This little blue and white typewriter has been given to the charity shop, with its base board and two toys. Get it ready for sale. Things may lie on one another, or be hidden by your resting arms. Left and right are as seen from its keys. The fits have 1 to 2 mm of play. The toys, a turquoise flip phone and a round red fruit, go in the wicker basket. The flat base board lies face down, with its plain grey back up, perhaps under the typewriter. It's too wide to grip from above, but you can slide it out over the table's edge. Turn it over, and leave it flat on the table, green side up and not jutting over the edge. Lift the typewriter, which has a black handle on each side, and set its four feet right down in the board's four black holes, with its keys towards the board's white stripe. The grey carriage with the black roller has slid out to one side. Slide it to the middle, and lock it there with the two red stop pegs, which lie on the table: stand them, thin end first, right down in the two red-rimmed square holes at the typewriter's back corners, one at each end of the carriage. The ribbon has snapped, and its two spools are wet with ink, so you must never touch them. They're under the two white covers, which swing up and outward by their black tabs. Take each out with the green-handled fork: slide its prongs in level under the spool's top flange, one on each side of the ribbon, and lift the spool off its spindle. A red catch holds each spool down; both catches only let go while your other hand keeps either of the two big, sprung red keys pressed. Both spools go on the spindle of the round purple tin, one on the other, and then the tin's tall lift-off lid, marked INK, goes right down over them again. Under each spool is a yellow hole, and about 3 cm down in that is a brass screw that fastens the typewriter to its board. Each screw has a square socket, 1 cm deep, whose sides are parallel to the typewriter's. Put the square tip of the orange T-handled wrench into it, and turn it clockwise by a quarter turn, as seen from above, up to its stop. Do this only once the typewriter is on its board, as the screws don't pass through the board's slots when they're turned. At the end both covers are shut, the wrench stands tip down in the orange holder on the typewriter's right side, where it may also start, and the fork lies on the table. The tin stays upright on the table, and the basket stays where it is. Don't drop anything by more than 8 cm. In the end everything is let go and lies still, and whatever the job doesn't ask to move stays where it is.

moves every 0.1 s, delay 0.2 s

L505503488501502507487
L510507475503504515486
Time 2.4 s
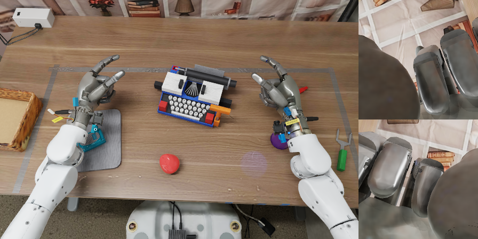C564 R551651359411493546460461417095e591635217 L454655365592492538470545584094e411633226

L512510468503505518500
L513510467502506517500
L513509467502506517500
L513509467503506518500
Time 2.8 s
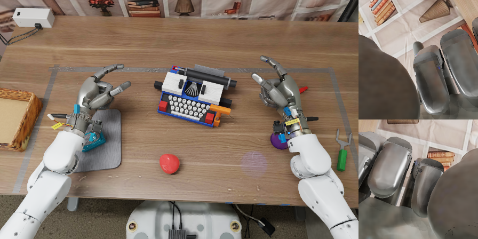C564 R551651359411493546460461417095e591635217 L458658355594512532466534588080e405631220

L513510467503506518500
L513510467503505517500
L513510467502505517500
L514510467502506517500
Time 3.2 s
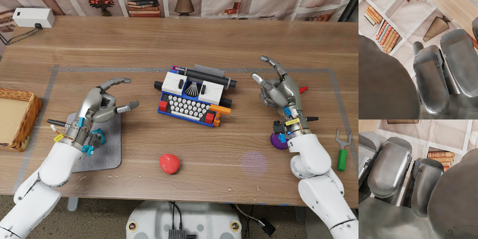C564 R551651359411493546460461417095e591635217 L463661342590535527465520592080e397626213

L513508467503506518500
L513508467503505518500
L514508467502505517500
L515509466502506517500
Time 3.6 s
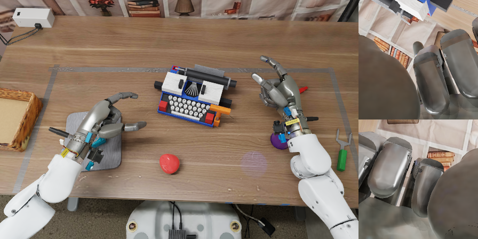C564 R551651359411493546460461417095e591635217 L468665330579556523468507595080e390620207

L514509466503506517500
L514508466503506517500
L514508466502506517500
L515508467502505517500
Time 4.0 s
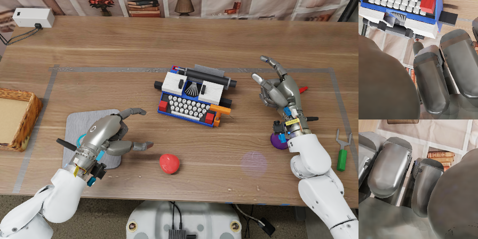C564 R551651359411493546460461417095e591635217 L473668318564574520475495597080e385613204

L515509466502505517500
L516508465502506516500
L514508468502505515500
L512507473501504513500
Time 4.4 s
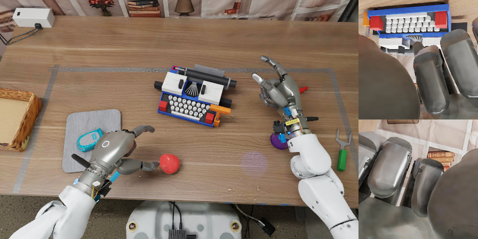C564 R551651359411493546460461417095e591635217 L477671305544587520485485598080e383610203

L511505477500504510500
L507502487500502505500
L505503490500501504500
L504503490501502505500
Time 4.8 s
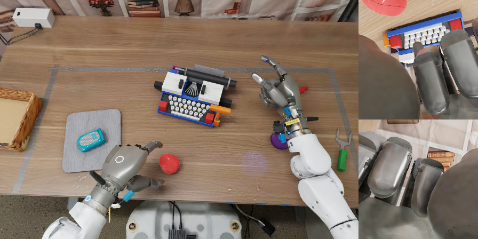C564 R551651359411493546460461417095e591635217 L481673297532593520492482598080e383610202

L506502489501502504500
L505503491500501504500
L504503491500501504500
L505501492500501503500
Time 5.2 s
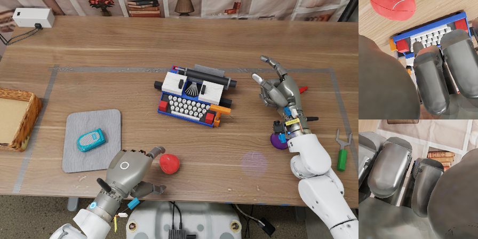C564 R551651359411493546460461417095e591635217 L482674294525594521495480598080e383611202

L504502492500501503500
L504502493500501503500
L502501496
L502500498
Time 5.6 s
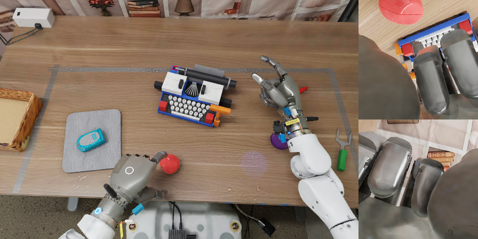C564 R551651359411493546460461417095e591635217 L483675291521596521498479598080e384612201

hold
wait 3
L503503514
L506506529
L504504526
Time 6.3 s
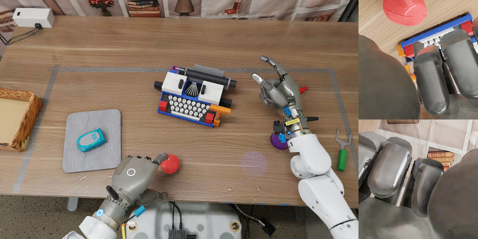C564 R551651359411493546460461417095e591635217 L484676292521596520498480598080e385614202

L503506521
L504511518
L502509513
L500511506
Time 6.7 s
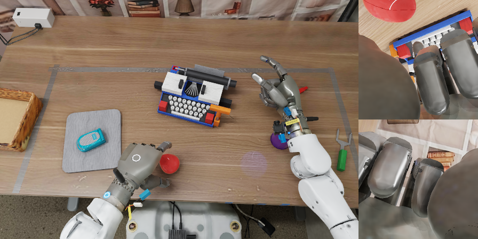C564 R551651359411493546460461417095e591635217 L486678301521596521498479598080e388618206

L500514502
L500515500
L501508500
L500506500
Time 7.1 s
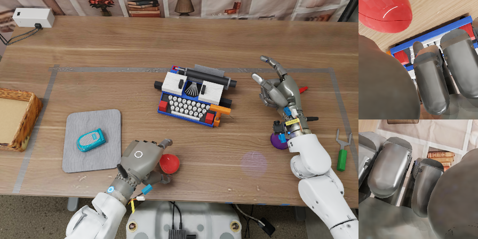C564 R551651359411493546460461417095e591635217 L486683303521596521498479598080e390621207

L500507500
L500509500
L500509499
L500508500
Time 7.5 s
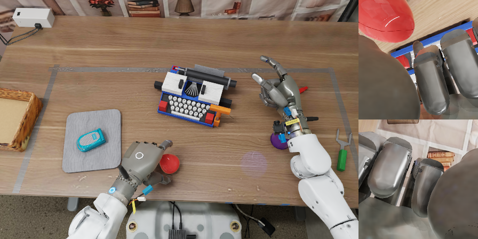C564 R551651359411493546460461417095e591635217 L486685303521596521498479598080e391622207

L500507500
L501504499500500500485
L501502499501500499485
L500501500
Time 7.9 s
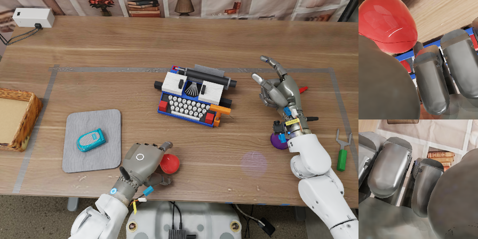C564 R551651359411493546460461417095e591635217 L486688303520596521498479598071e392622207

L499502499
hold
hold
hold
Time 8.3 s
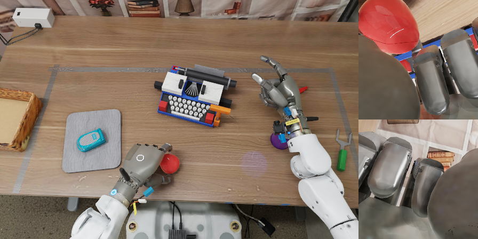C564 R551651359411493546460461417095e591635217 L486688303521595522498478598065e392622206

L500500500500500500479
L500500500500500500479
L500500500500500501494
L500500500500500501494
L500501500499500500494
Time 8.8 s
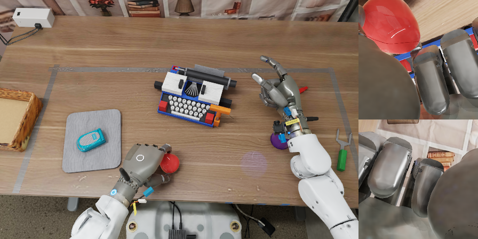C564 R551651359411493546460461417095e591635217 L486688303521595522498478598054e392622206

L500501500499500500504
hold
hold
hold
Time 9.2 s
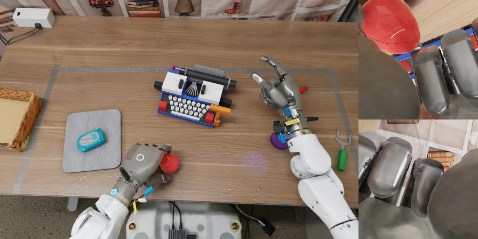C564 R551651359411493546460461417095e591635217 L486688303521595521498479598054e392622206

L498483500
L496465500499498500500
L490451505500495501500
L485449505499494502500
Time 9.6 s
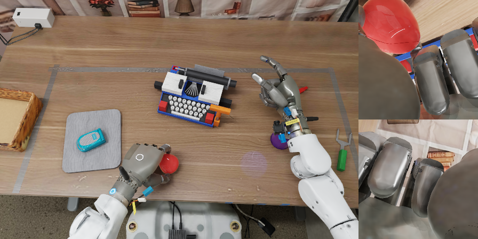C564 R551651359411493546460461417095e591635217 L485683303520596520497481598054e390620207

L475456507498493502500
L467463510498491502500
L463477511498491503500
L465488509498493503500
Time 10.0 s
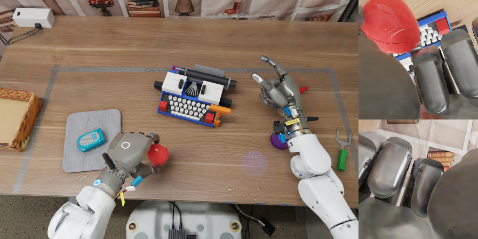C564 R551651359411493546460461417095e591635217 L475666305514597517486485598054e385614208

L464494508498494503500
L463495509499494503500
L463495510499494503500
L463497510498493502500
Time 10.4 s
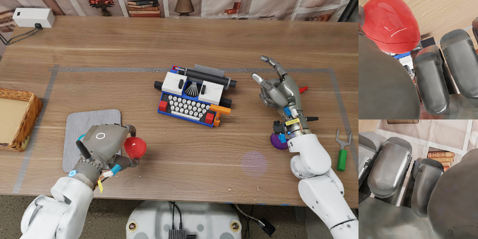C564 R551651359411493546460461417095e591635217 L461664308510598514478488597054e381607208

L475497508500495502500e497494492
L474497508500496502500e498496490
L470499506498495501500
L461498509498493503500
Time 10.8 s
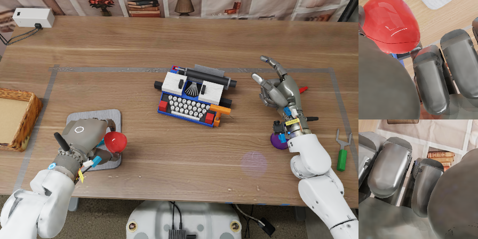C564 R551651359411493546460461417095e591635217 L450664310507599512471490595054e378601207

L475496507499496503500
L475497507499496502500e501501492
L469498508498495502500e501503488
L461499509498493502500
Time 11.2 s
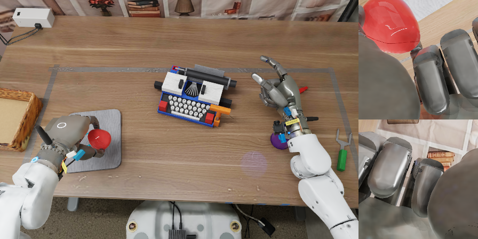C564 R551651359411493546460461417095e591635217 L438663313503600509466492594054e377598204

L475498507500495501500
L476498506499495502500
L470499507498494502500
L462498510498493503500e501503495
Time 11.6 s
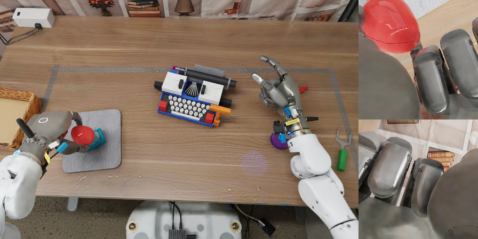C564 R551651359411493546460461417095e591635217 L427664315500600506458494591054e377599201

L475498506499496502500e503506494
L476498506499496501500
L470498507498495501500
L462498509498493502500
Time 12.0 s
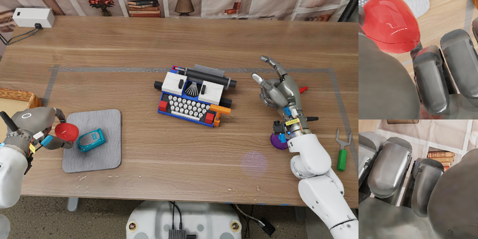C564 R551651359411493546460461417095e591635217 L415664318497600503452496588054e377599201

L475497507499496502500
L476497507499496502500
L470497508498495502500e502504502
L462497510498493503500e502505503
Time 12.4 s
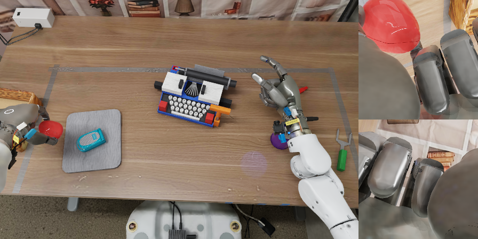C564 R551651359411493546460461417095e591635217 L404664320495600500446497584054e377598201

L476497508500495501500
L477497508500496501500
L470499508498495502500
L462497510498494503500
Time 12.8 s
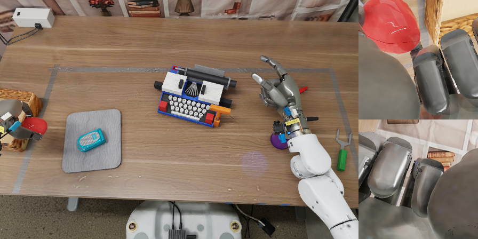C564 R551651359411493546460461417095e591635217 L393664322492600496440498580054e377599203

L476496507499496502500
L476498506499496502500e502505505
L470499507498495502500e502506508
L464499509498493502500
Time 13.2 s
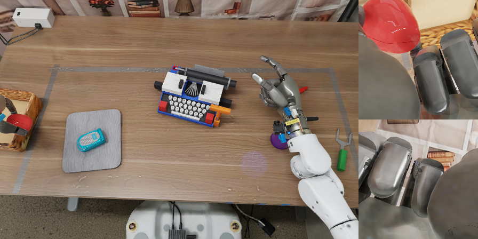C564 R551651359411493546460461417095e591635217 L381663325489599493435498576054e377598206

L476498507499496501500
L476498507499496501500
L470499508498495502500
L463497509498493503500
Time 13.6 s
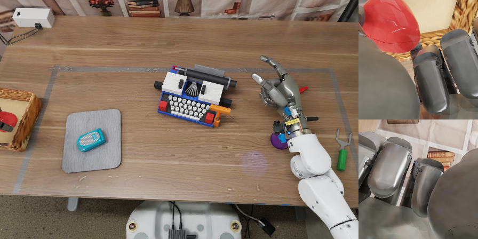C564 R551651359411493546460461417095e591635217 L369664327489599489430500571054e377599209

L476497507499496502500e503506510
L476499507498496502500e504508511
L472503508498495501500
L469501509499494502500
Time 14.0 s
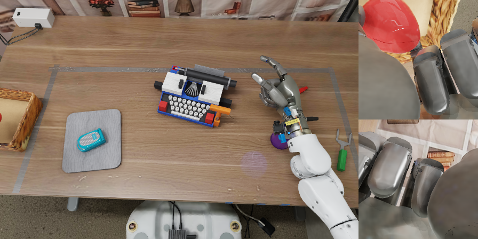C564 R551651359411493546460461417095e591635217 L358664329486598485425500566054e378599214

L475509507499495501500
L479518506498496501500
L488525504
L496524503
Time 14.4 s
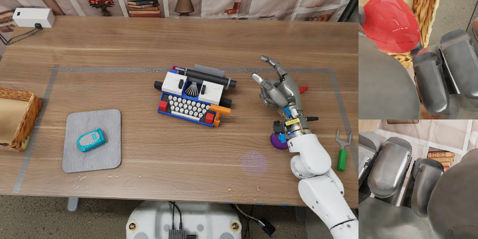C564 R551651359411493546460461417095e591635217 L346668332485597481420499560054e380602219

L500522501
L500512500
L501510501
L500510502
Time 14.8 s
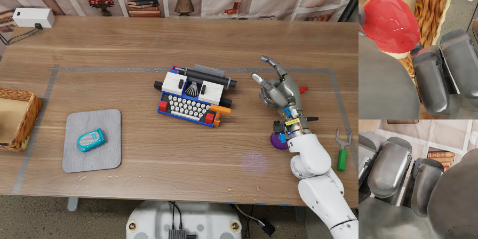C564 R551651359411493546460461417095e591635217 L345676332485597480420500559054e382605221

L501511501
L500508501
L500507502
L500507501
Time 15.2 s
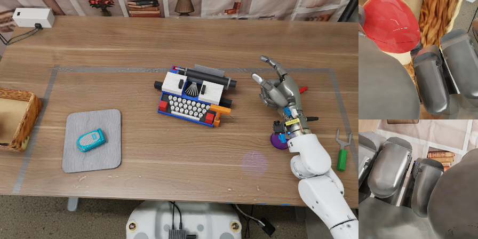C564 R551651359411493546460461417095e591635217 L345680332485597481420500559054e383607222

L501507501
L501507501
L501504501
hold
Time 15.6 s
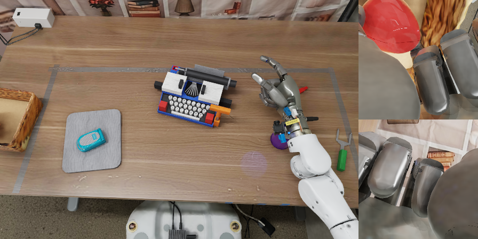C564 R551651359411493546460461417095e591635217 L345683332485597481420500559054e384608222

L500499502
L500499502
hold
hold
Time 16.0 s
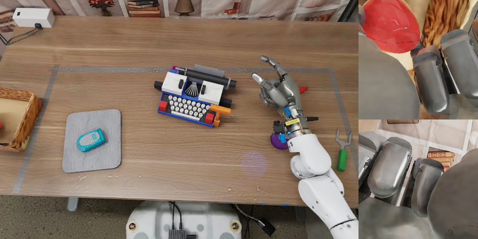C564 R551651359411493546460461417095e591635217 L345683332485597481420500560054e384609222

hold
L500500500500500500514
L500500500500500500514
L500500500500500500506
hold
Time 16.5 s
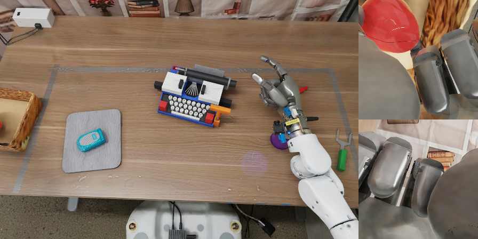C564 R551651359411493546460461417095e591635217 L345683333485597481420499560061e384609222

hold
hold
hold
hold
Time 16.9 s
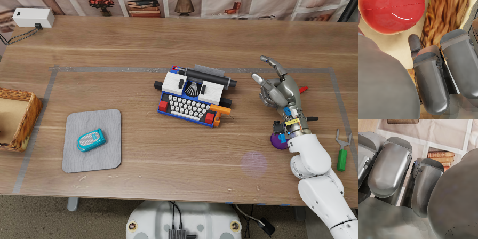C564 R551651359411493546460461417095e591635217 L345683333485597481420499560061e384608222

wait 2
L500484500
L500468500
L501460501502501500500
L505464500
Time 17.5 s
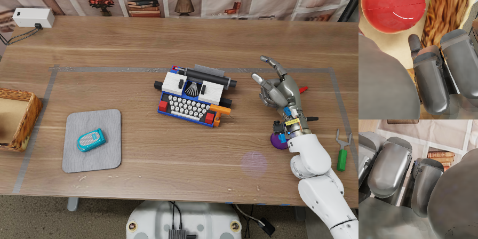C564 R551651359411493546460461417095e591635217 L346678332486597480420500560061e383606221

L517478494502503498510
L528486492503504497510
L533497489503505497505
L535503490503505496500
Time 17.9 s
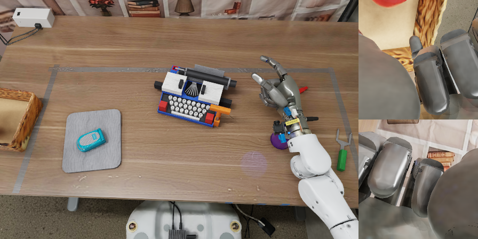C564 R551651359411493546460461417095e591635217 L352668331487598484422500562070e380602216

L534507489503505496500
L534507489504505496500
L535507489503505495500
L535507489503505495500
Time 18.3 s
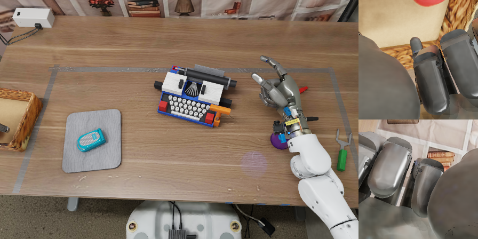C564 R551651359411493546460461417095e591635217 L366669328491599491427500568071e380604209

L535506490504505496500
L536507489503505496500
L535507488503505495500
L534506489504505495500
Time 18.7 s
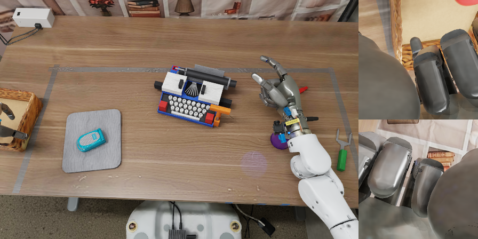C564 R551651359411493546460461417095e591635217 L380672324497600496432501573071e381607202

L535507489503505496500
L536508489503505496500
L536507489503505496500
L536509488503505495500
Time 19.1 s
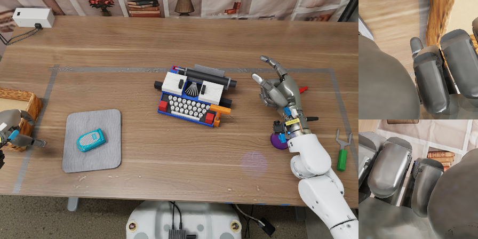C564 R551651359411493546460461417095e591635217 L394674320503600501438500578071e383610195

L536508489503505495500
L536509488503505496500
L537508488503506496500
L535508489502505496500
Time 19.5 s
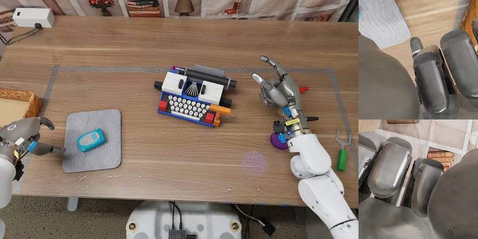C564 R551651359411493546460461417095e591635217 L408677317509599506443500582071e386613190

L522505492501503497500
L518504494501503497500
L517504494502502498500
L517504494501502498500
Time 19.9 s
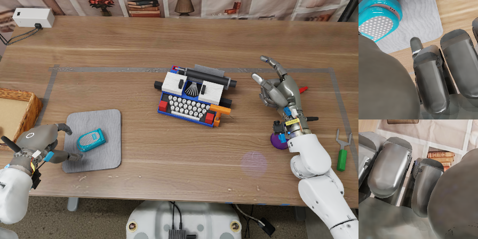C564 R551651359411493546460461417095e591635217 L418679314513599509448500585071e388615187

L515504494501502498500
L511502496
L509503496500501499500
L508502497500501498500
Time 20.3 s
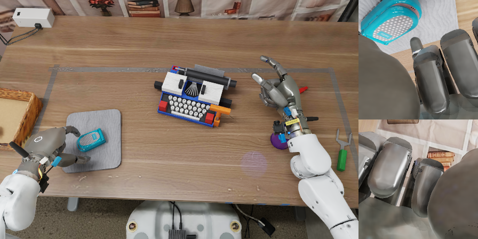C564 R551651359411493546460461417095e591635217 L424680312516598510450499587071e389616185

L508501498501501499500
L508502497501501499500
L508502497
L504502497e498497500
